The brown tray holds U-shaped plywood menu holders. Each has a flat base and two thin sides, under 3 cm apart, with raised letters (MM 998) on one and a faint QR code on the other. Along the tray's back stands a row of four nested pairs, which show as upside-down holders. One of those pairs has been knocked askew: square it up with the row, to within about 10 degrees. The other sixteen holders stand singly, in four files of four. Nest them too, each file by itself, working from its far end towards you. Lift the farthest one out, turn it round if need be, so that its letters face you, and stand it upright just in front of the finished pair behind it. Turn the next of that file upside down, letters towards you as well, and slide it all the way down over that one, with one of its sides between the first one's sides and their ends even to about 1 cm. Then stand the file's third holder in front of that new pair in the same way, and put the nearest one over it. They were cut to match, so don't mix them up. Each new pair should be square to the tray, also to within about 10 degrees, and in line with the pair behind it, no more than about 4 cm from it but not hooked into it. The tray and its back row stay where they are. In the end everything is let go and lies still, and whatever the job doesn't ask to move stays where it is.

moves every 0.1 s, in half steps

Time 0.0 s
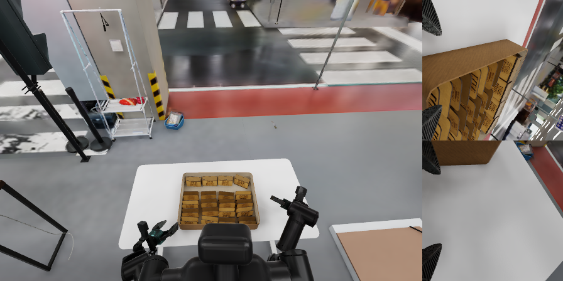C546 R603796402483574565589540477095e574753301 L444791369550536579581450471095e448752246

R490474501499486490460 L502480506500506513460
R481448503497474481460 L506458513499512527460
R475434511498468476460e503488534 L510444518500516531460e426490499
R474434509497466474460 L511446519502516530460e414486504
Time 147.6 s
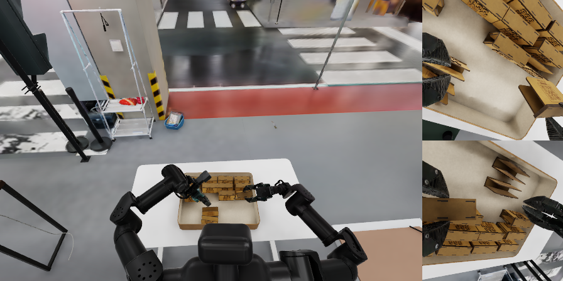C546 R545766395435572524485457589034e627718302 L495776385545589503546480414013e413705333

R508496512473514484490 L504528507510524528500
R505498512473514484490 L504524505508526528500
R502498512473514484490 L500522503506526529500
R496496508487506490490 L495512504504514517500
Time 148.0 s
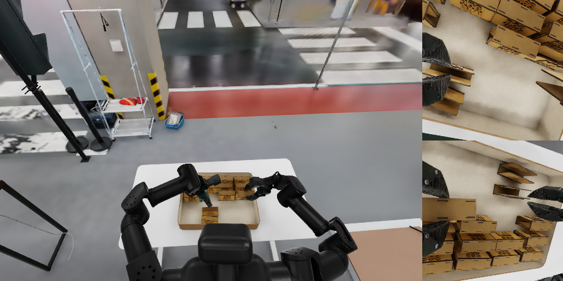C546 R547766396447583514490477597034e622718311 L497780386529596502533492406013e422698340

R498496510487508490490 L496512501503514516500
R507506505476512487490 L493514504505520522500e536456524
R496498508485508492490 L500508503503516516500e530460520
R501500510485508489490 L492508506501516517500
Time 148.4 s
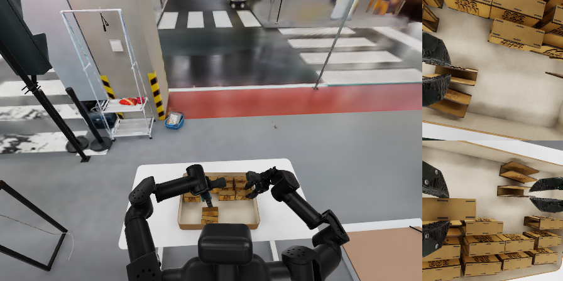C546 R549767397454589506496491600034e618718318 L496782386518598501522497402013e429692344

R507506505476512484490 L491514505502524524500
R499500508485508492490 L498514501502528527500
R495496507 L497512505502526527500
L495508507500516516500
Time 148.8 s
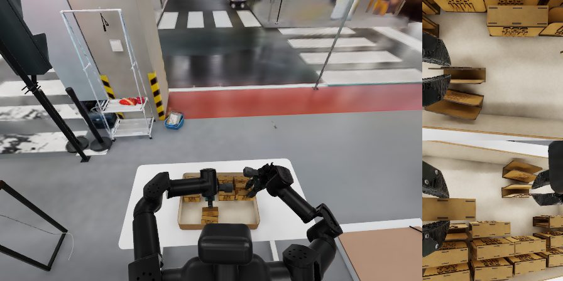C546 R549768398459591500500500600034e614716324 L497785386501600499504499400013e439686347

L495502504501504504500
L491500505
L496500501
hold
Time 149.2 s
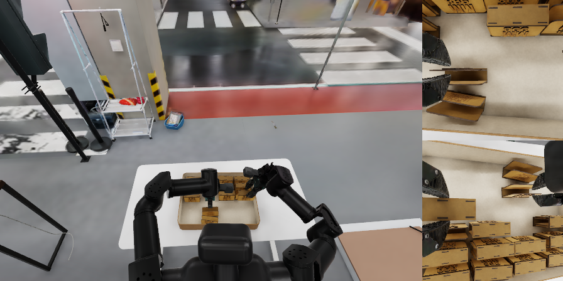C546 R549768398459591500500500600034e613716325 L496785387500600500503500400013e440686347

hold
R499504524 L500516503
R497506549 L501532502
R498510557 L502540499
R497512552 L500540497
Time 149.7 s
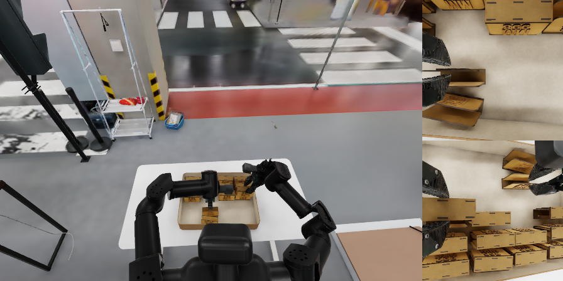C546 R549770406459591500500500600034e609717329 L496790387500600500503500400013e441689347

R499524533 L499530498
R499534517 L499522498
R501546507 L500512500500502500486
R501554504e493508501 L500506500500502500486
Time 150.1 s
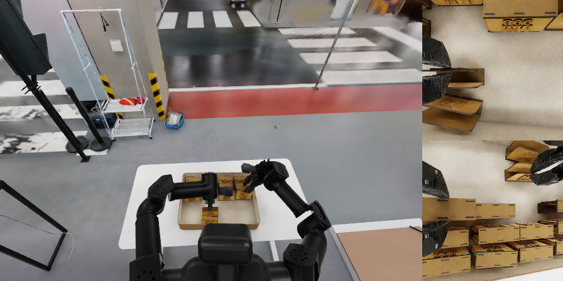C546 R549777410459591500500500600034e606718330 L496794387500600500503500400005e441691347

R501560504e490510501 L500502500500500500492
R502560506
R498548504 L498484501
R500538500 L498468501
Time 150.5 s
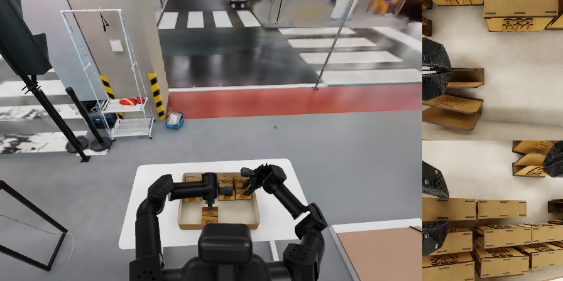C546 R549788411459591500500500600034e604720330 L496792387500600500503500400002e441690347

R500520500 L501444502
R500510500 L501430502
R500504503 L503424503e490464501
R500504503 L501450502e494480500
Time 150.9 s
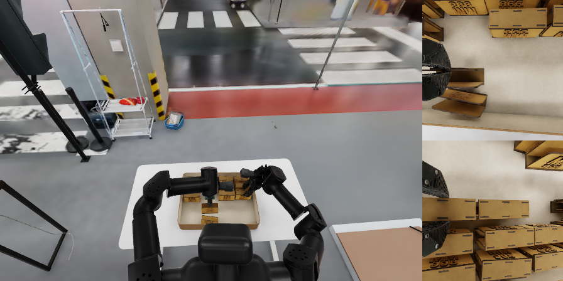C546 R549790411459591500500500600034e603721330 L496781387500600499503499400002e439684347

R501504502502500499514 L502452514508502501498
R498502501502500499510 L497440521514502501498
R498502501500500500508 L500426528516502500498
L500456516508502501498
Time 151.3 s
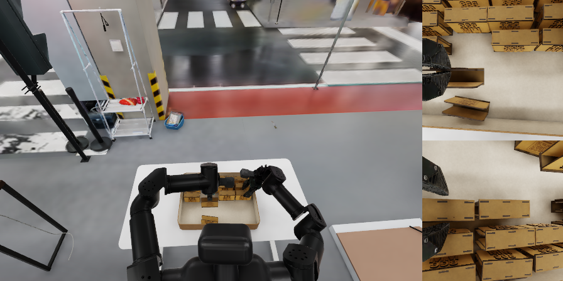C546 R549790411459591500500500600042e603721330 L496769391499600508502508400002e437676347

R501500502 L501486504503546503498
R501496502 L499500498501590507498
R501476502 L480498501503602513498
R500454500 L480500501500600513498
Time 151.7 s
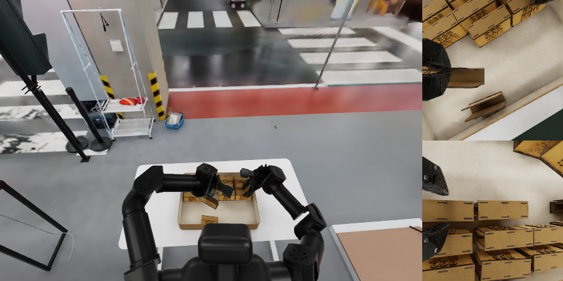C546 R548788410459591499500501600043e603720330 L497768390501600509441508419002e432667344

R501464504 L486500502499556508498e479498494
R503470503 L487500506501554507498e482510497
R502468496 L502500499500582506498
R502472499 L491502502500554506498
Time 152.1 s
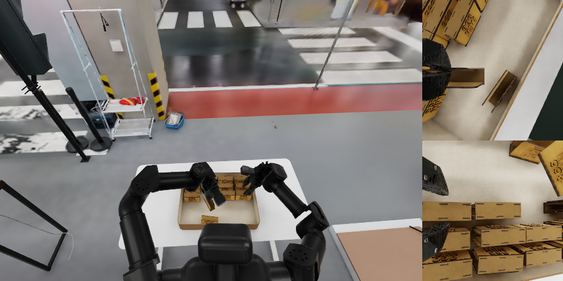C546 R548781410459591500500500600043e605719331 L496768390501600508410504457002e430667343

R502476499 L490498506501552507498
R502478496 L497498503501568507498
R502478499 L497498505502562506498e511516507
R503482497 L497500505502558506498e515522508
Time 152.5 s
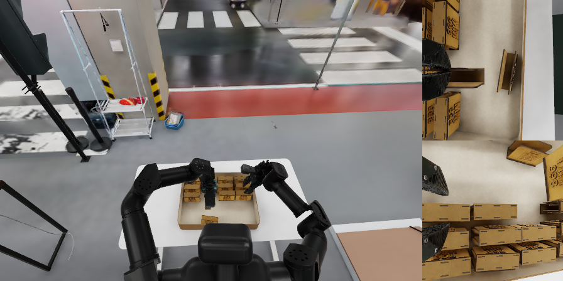C546 R548778409459591500500500600043e606717330 L495768391500600509400499502002e432668344

R503484497 L501500502498560504498
R502484499 L504498505500560506498
R502486499 L501498507501540504498
R502488499 L503498503500560506498e529522510
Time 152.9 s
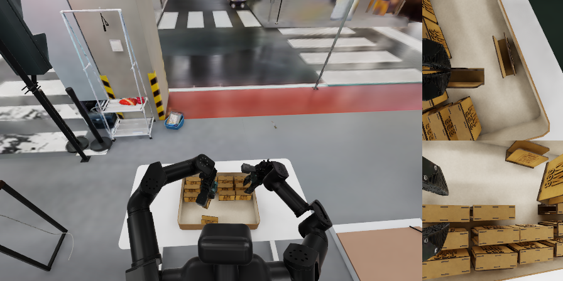C546 R549775409459591500500500600043e607717330 L495768391499600509410496543002e438670346

R502488499 L501498502501592507498e542530512
R502490499 L508498501500600506498
R501494502 L506496500499606508498
L503494500499620511498
